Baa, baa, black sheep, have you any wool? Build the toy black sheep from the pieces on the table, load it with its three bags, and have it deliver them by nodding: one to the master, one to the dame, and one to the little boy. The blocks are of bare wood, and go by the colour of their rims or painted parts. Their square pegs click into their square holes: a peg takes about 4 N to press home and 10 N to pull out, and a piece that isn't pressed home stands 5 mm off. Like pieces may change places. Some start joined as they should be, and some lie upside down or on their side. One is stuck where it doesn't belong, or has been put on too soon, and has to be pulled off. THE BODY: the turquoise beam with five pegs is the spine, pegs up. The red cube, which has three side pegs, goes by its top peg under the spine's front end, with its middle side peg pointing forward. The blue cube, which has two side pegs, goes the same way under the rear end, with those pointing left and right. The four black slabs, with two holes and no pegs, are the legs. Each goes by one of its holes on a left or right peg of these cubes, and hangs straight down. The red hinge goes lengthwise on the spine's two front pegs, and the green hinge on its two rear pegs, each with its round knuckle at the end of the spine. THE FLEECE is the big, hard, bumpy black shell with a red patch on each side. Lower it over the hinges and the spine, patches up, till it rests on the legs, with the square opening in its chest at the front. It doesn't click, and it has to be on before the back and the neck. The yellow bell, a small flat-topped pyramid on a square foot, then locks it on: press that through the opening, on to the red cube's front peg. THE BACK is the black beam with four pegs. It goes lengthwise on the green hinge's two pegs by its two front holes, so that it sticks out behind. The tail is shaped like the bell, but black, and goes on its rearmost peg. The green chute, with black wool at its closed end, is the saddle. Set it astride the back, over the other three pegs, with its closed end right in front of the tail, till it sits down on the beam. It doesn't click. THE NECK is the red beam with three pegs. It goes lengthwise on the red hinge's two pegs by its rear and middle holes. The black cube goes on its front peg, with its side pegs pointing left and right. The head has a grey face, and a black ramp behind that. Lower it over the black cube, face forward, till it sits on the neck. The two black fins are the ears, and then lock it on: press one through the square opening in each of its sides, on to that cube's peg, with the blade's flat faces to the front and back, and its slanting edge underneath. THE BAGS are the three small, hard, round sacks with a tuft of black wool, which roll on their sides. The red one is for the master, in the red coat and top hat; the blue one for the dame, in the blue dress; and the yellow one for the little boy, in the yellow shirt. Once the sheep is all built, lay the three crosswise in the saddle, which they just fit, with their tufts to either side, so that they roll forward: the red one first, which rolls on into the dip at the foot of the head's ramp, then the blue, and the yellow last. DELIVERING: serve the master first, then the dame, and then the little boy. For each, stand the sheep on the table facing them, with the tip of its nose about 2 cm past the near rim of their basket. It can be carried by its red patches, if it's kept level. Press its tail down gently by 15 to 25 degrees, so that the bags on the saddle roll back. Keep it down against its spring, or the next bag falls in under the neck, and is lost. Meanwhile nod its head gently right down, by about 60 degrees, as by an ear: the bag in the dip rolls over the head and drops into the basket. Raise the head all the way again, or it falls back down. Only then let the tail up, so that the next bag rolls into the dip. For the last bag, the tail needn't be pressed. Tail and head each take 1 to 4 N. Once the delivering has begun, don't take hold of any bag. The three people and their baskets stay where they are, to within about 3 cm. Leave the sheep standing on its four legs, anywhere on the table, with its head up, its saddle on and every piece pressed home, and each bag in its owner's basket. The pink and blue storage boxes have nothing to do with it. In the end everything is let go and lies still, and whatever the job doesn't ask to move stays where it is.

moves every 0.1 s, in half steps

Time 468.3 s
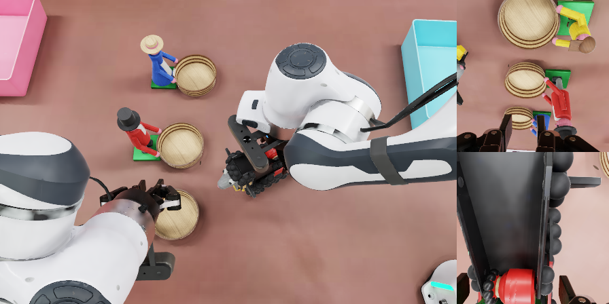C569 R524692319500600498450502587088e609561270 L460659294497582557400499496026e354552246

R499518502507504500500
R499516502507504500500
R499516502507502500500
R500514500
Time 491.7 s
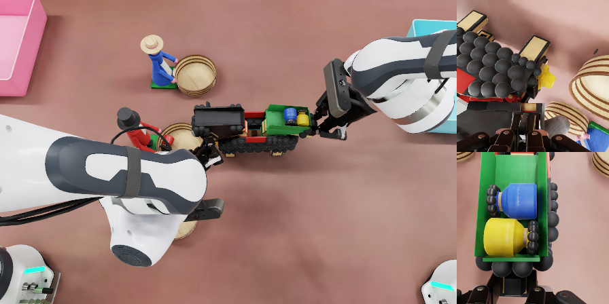C569 R546696340447585499498500600031e618558269 L485690329527556578411545499006e401558265

L511482495493500553494
L512484493493502550494
L513488494492502548494
L514490493496500545494
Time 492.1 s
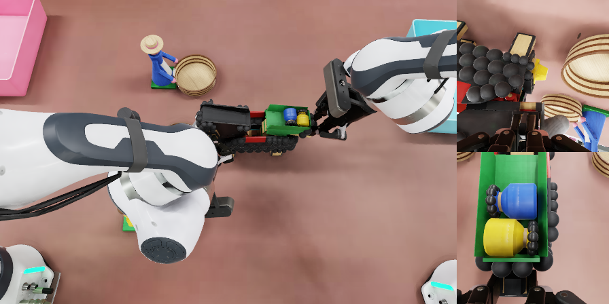C569 R546696340447585499498500600031e618558269 L486687329512563577402522498006e401559265

L514494493497500544494
L514498493498500542494
L514500493497500537494
L514500493497500534494
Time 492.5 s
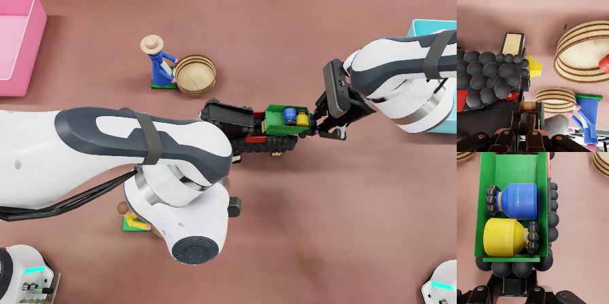C569 R546696340447585499498500600031e618558269 L488685329501564577400504498006e404560265

L512500493497500527494
L509502494496500521494
L507502493497500515495
L506502494495500511494
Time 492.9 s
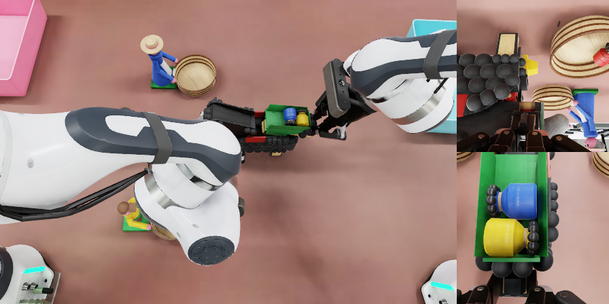C569 R546696340447585499498500600031e618558269 L489685329496563577400496498006e407561265

L506504494496500509494
L504504493494500508494
L504504493496500507494
L504504493
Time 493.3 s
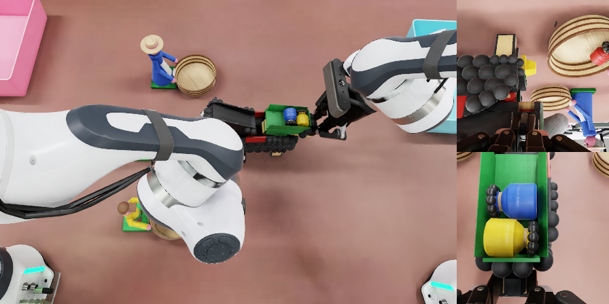C569 R546696340448585499498500600031e618558269 L489685329494564576400493498006e407561265

L504504493
L504504493
L503504495
L505504496
L505504496
L505504496
R501496498499500494490 L505504496
